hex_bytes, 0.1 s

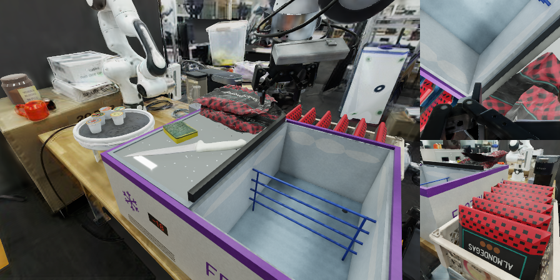R 185 191 533, 5 98 21, -100 6 -3, 88. Camera 553, -1 50 87, 100 1 0

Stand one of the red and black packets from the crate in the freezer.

7FA79780B80F810832028
